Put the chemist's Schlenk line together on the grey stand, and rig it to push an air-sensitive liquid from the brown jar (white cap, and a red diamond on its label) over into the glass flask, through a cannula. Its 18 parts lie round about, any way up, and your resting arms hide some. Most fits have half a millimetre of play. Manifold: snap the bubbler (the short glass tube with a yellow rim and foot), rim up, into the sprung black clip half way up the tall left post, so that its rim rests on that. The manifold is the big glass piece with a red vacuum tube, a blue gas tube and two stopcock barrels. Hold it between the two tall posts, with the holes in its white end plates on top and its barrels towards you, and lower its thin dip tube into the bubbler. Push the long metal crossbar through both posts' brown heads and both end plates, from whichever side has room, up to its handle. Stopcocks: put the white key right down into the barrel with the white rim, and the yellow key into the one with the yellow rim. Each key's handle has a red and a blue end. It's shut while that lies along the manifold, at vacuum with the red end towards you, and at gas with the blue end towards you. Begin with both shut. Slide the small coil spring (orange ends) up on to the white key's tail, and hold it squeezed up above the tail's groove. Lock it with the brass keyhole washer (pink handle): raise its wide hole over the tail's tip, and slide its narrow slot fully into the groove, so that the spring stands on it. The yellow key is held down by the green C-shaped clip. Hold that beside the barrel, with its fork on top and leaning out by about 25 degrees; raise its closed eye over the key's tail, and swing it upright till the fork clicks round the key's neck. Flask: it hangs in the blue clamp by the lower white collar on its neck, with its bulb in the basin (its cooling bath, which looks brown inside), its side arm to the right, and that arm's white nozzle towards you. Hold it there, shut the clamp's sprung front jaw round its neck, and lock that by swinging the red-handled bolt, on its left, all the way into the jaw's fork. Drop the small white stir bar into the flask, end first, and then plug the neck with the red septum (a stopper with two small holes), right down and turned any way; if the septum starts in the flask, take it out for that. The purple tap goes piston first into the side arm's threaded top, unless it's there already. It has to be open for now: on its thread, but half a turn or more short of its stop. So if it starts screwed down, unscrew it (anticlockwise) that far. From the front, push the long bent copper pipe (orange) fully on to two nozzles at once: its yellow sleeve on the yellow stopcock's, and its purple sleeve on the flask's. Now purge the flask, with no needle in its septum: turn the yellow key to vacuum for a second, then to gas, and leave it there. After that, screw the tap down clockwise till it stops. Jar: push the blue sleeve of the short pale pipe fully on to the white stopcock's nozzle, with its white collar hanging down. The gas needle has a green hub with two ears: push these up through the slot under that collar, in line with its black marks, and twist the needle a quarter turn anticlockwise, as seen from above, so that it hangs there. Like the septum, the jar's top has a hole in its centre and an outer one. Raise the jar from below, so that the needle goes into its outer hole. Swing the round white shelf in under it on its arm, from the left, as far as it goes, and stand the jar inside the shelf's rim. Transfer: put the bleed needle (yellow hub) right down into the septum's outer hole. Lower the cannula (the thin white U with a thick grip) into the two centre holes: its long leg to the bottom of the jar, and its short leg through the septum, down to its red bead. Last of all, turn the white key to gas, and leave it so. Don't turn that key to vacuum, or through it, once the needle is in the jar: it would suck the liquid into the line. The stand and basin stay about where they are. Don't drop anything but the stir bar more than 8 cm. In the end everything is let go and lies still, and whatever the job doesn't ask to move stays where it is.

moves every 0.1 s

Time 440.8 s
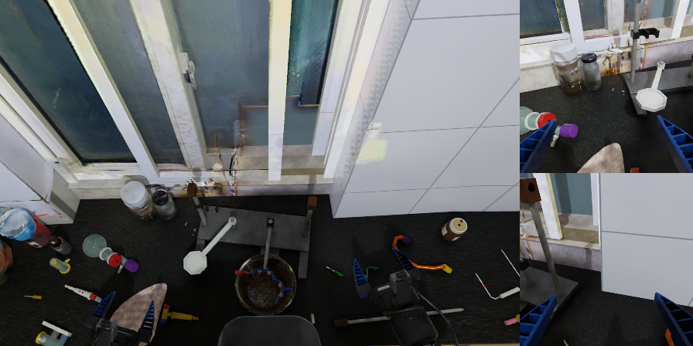C563 R572778331474526593596497528102e562765205 L412781304523525594597501476102e428749182

L500499502e498500500
L499496506502499498500e493500502
L498492512503499495500e485501504
L496491518503499493500e478502508
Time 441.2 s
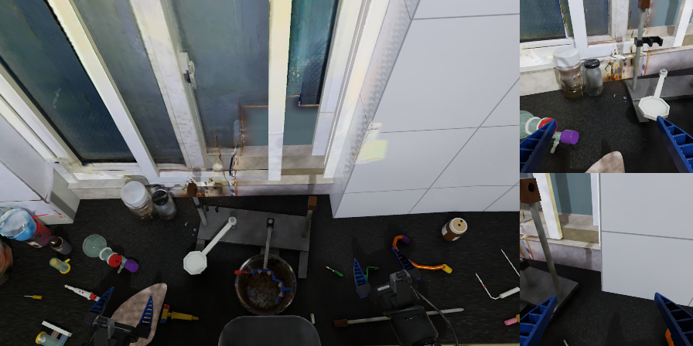C563 R572778331474526593596497528102e562765205 L411780306522522595597498477102e425749183

L493490523504498491500e471501511
L491492526504497489500e466500514
L489496529501496489500e463499518
L486500531499495488500e460497522
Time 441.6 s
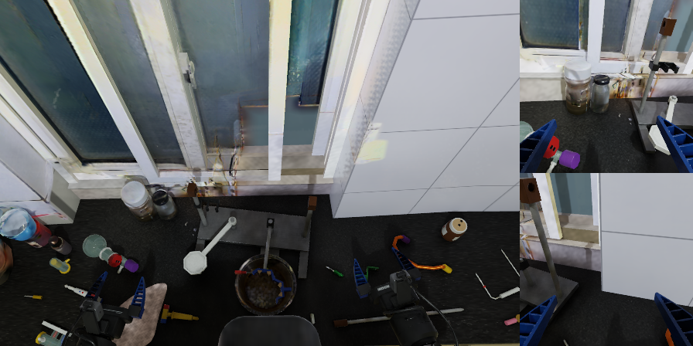C563 R572778331474526593596497528102e562765205 L405776318519514597597483484102e409748189

L483505533497494488500e458494526
L480515532493493489500e458492530
L477521531489492491500e459488533
L473528528486491493500e460485536
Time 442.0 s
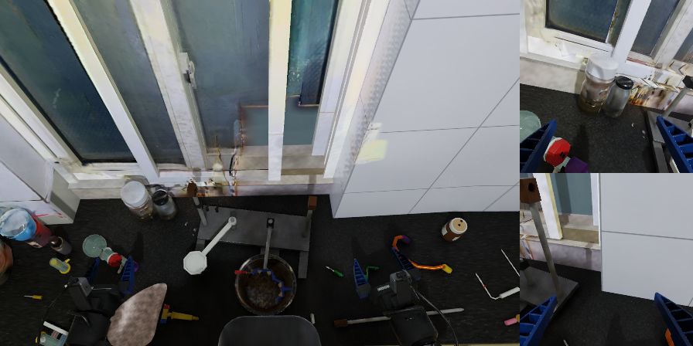C563 R572778331474526593596497528102e562765205 L394782331509523597594466499102e392744201

L470532524485490496500e464482538
L466536519483488499500e468480539
L461535513482488502500e471477539
L457532506481488504500e476474538
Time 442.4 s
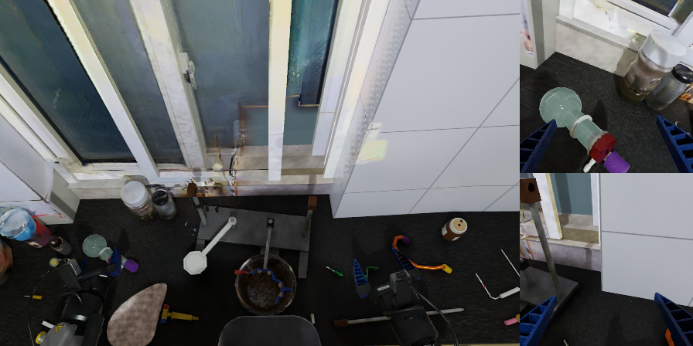C563 R572778331474526593596497528102e562765205 L380795337495543590591466522102e379736214

L453527500481487506500e480472536
L452520495482487507500e484472533
L452513491484487508500e488473530
L455506489486488509500e492474526
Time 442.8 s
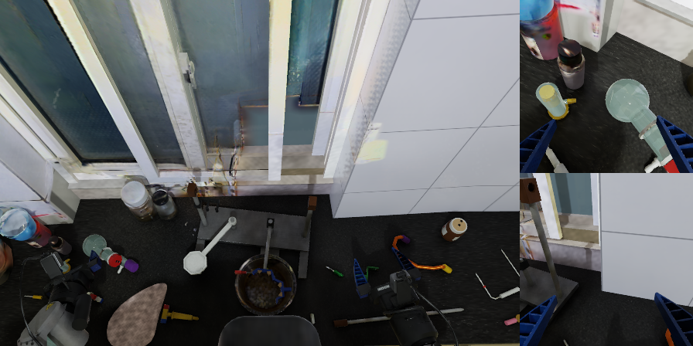C563 R572778331474526593596497528102e562765205 L360804334473564572586482547102e371725228

L460501488488490509500e494477522
L466497489490492507500e497481517
L475497491493494505500e498486512
L486497495496496503500e499492507
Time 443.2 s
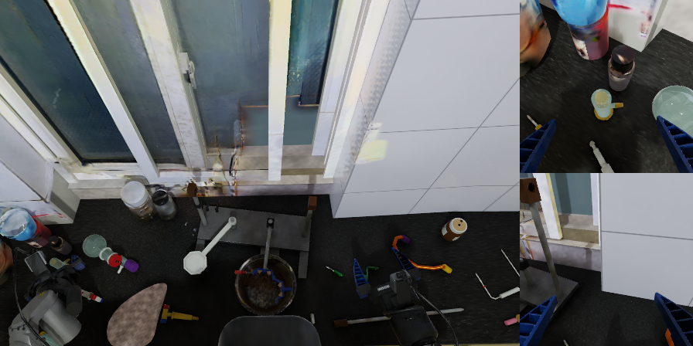C563 R572778331474526593596497528102e562765205 L345804329458570557580499560102e369717235

L495499498e500497503
hold
hold
hold
hold
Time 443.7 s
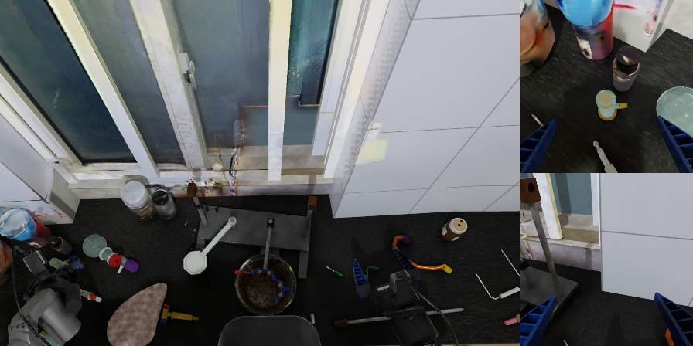C563 R572778331474526593596497528102e562765205 L344804328457571556579500561102e369716236

L499501499500500500460
L500500499500500500460
L500500499500500500460
L500500501500500500474
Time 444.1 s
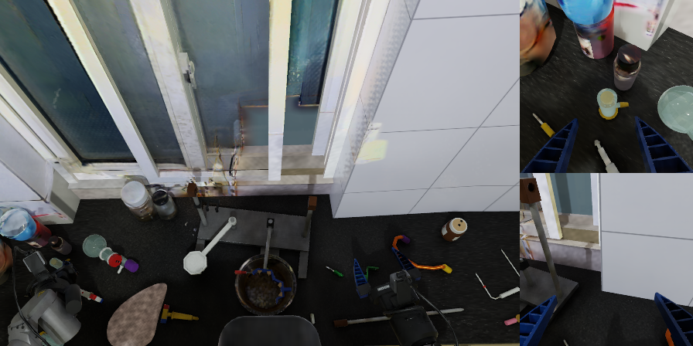C563 R572778331474526593596497528102e562765205 L344804328457571556579500561052e369716236

L500499501500500500486
hold
hold
hold
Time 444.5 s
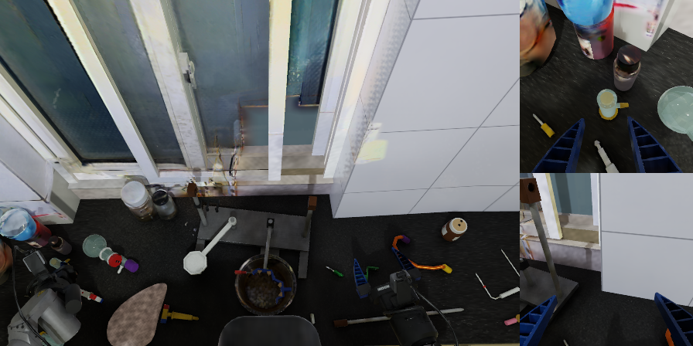C563 R572778331474526593596497528102e562765205 L344804328457571556579500561044e369717236

L497504504e501508501
L492513511500499500500e502520506
L493517512e503522509
L499509507e502512506
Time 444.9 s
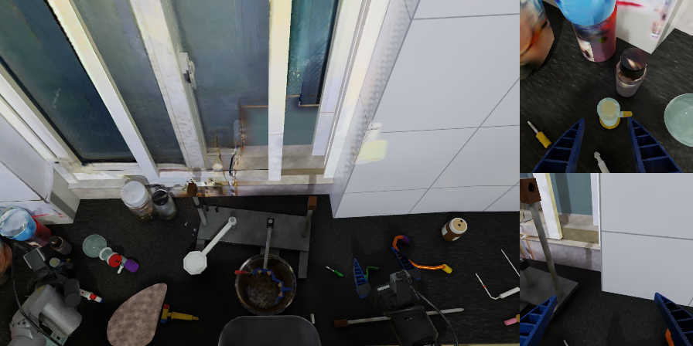C563 R572778331474526593596497528102e562765205 L341808331456571555579501561044e370722238

L501502503
hold
hold
L501502499
L501502499
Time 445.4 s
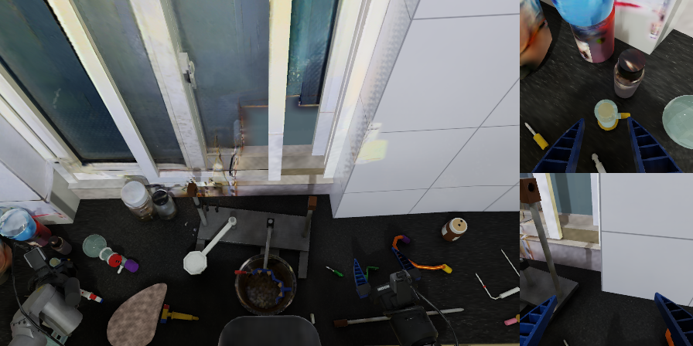C563 R572778331474526593596497528102e562765205 L342808332457571556579500561044e370723238

hold
hold
L496504503e501508502
L492513510500499500500e504520507
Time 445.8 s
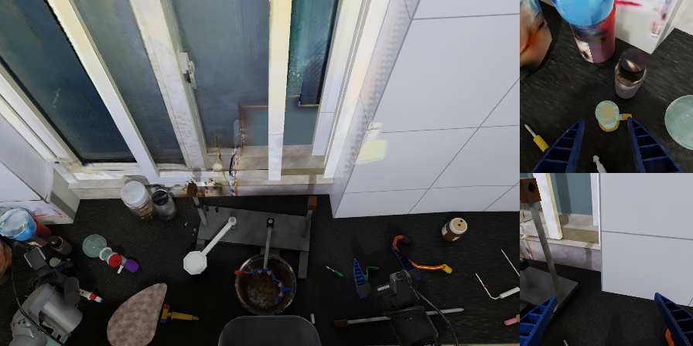C563 R572778331474526593596497528102e562765205 L340810333456571555579501561044e370724238

L493516513e505523510
L499508509e503512506
L500501503
hold
